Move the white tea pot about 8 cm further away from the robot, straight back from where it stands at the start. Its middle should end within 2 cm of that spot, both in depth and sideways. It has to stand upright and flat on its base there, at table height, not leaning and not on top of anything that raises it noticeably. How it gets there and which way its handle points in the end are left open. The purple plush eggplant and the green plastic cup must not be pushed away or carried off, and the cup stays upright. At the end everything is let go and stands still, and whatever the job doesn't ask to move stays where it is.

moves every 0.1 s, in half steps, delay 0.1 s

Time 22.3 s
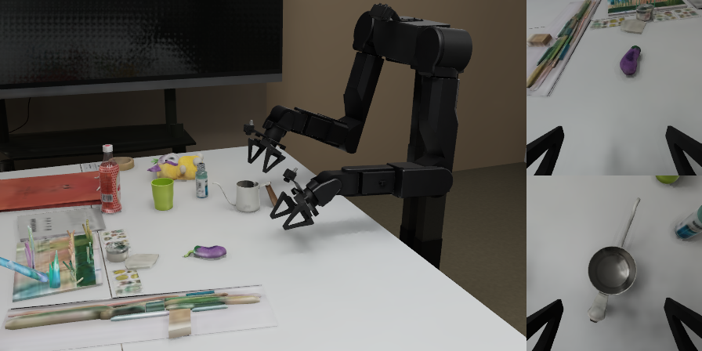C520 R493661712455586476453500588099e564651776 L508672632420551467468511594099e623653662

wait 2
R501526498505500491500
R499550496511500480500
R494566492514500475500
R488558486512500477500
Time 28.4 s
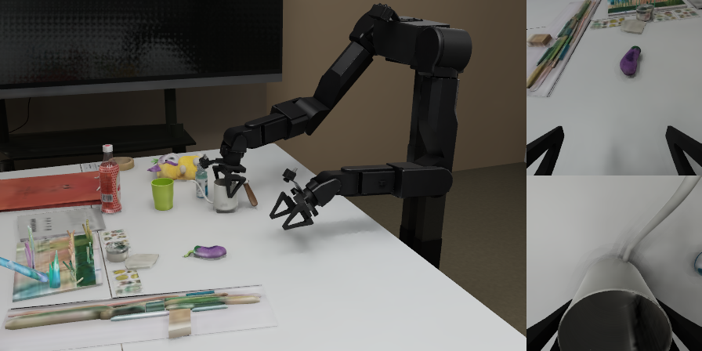C520 R468682706481598493455498589073e529627767 L508672632420551467468511594099e623653662

R496492467
R499492470
R501498471e488484486
R503502472e488482486
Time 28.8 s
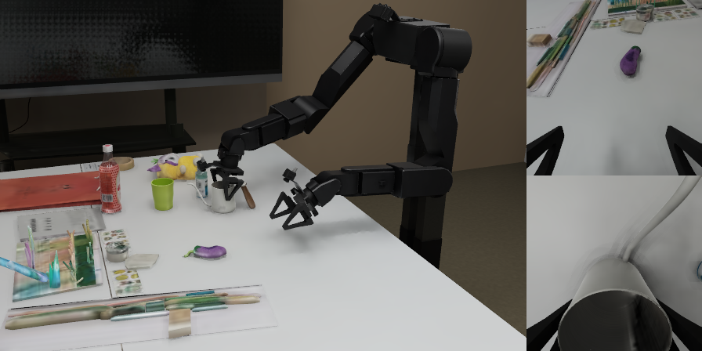C520 R467683703482598490454500589073e528626765 L508672632420551467468511594099e623653662

R501504484
R501504492
R503504490
R506504489
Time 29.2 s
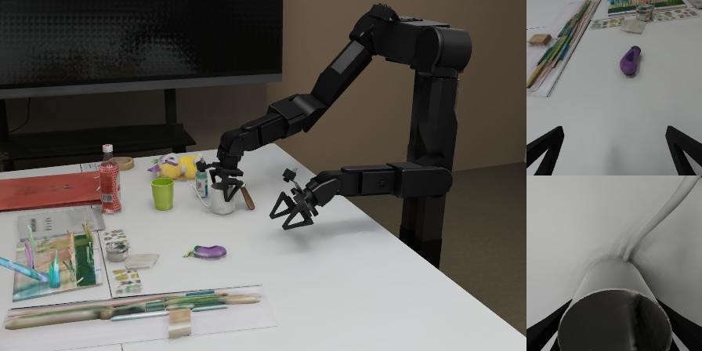C520 R466683702480598491454499589073e527624764 L508672632420551467468511594099e622653662

R508504490
R508504488
R508504488
R508504490
R509504490
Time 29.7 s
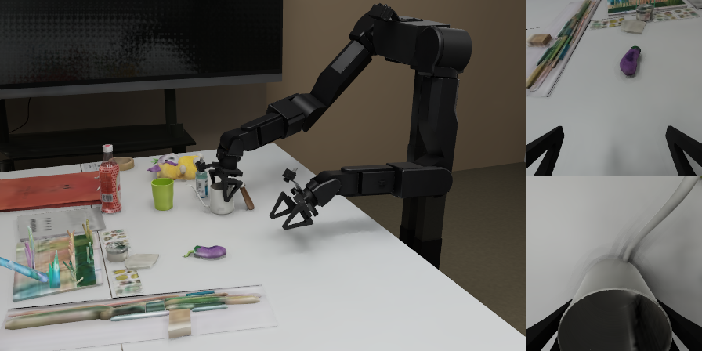C520 R466683702480598491454499589073e527624764 L508672632420551467468511594099e622653662

R509504492
R506502494
R504500495
R504500495
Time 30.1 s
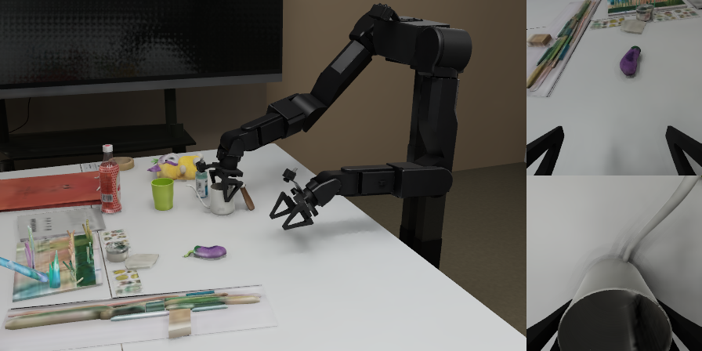C520 R466683702480598491453499588073e527623764 L508672632420551467468511594099e622653662

R502500494
hold
hold
hold
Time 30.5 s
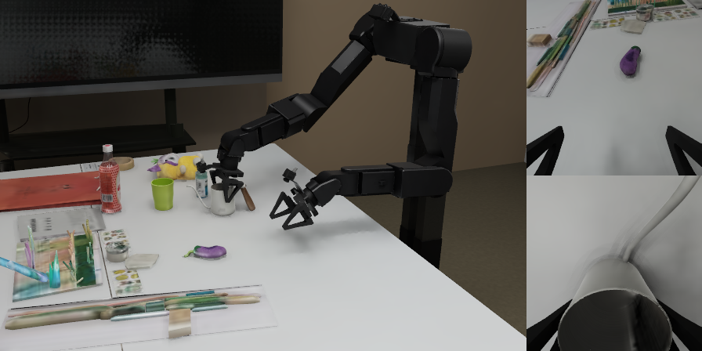C520 R466683701481598490453499588073e527623763 L508672632420551467468511594099e622653662

hold
R499500502500500500528
R499500502500500500528
R499500502500500500521
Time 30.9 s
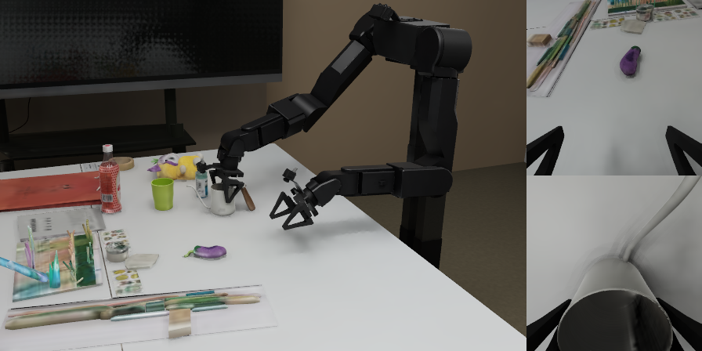C520 R467683701481598491453499588097e527623763 L508672632420551467468511594099e622653662

hold
hold
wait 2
R501480503496500505500
R503464503494500511500
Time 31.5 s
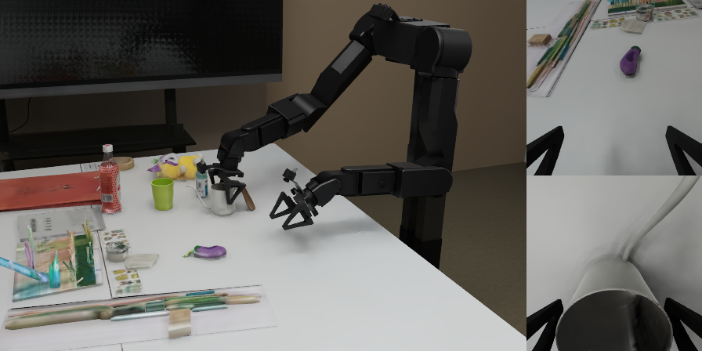C520 R467683701482598491453500589099e527625765 L508672632420551467468511594099e622653662

R505438504489498522500
R506428521489500526500
R509410524486500531500
R513392519482498536500
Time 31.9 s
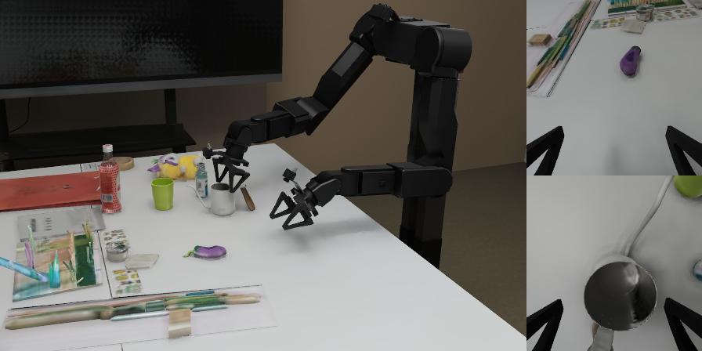C520 R469669701468593483454500589099e530629771 L508672632420551467468511594099e623653662

R510426509488498523500
R504470508494498511500
R499500510
R498506514e496496513
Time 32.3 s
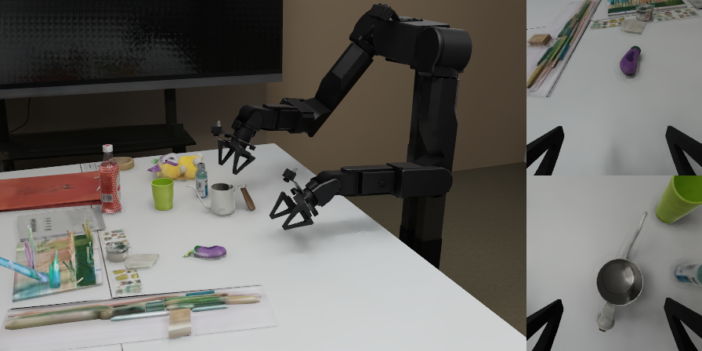C520 R471659701458588476452501588099e532631776 L508672632420551467468511594099e622653662

R498508514e496496513
R494508517
R491500514
R496500507
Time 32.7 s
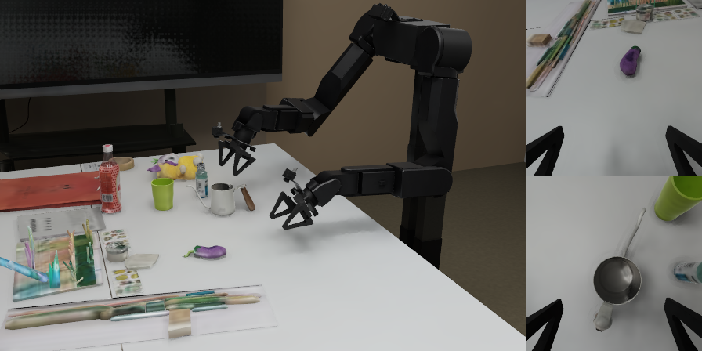C520 R471660702459588478453500588099e531631777 L508672632420551467468511594099e622653662

R496500505
hold
hold
hold
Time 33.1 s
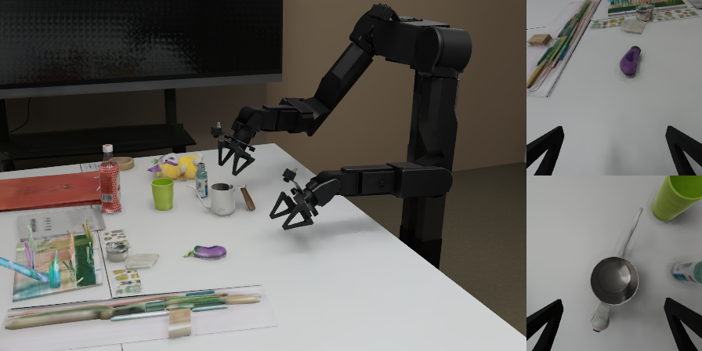C520 R470660703458588478453500588099e531631777 L508672632420551467468511594099e622653662

hold
hold
hold
hold
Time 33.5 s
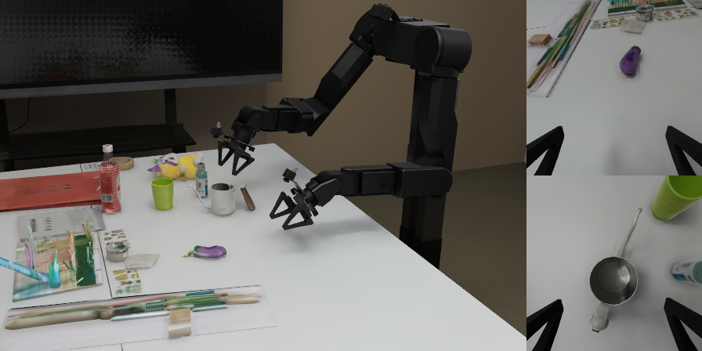C520 R470660703458588478453500588099e531631778 L508672632420551467468511594099e622653662

hold
hold
hold
hold
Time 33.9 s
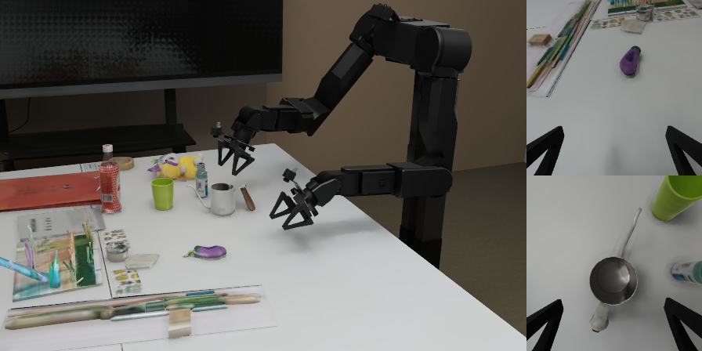C520 R470660703458588478453500588099e531631778 L508672632420551467468511594099e622653662

hold
hold
hold
hold
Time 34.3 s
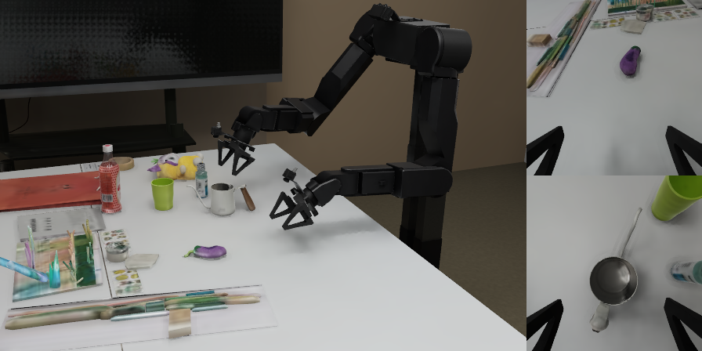C520 R470660703458588478453500588099e531631778 L508672632420551467468511594099e622653662

done
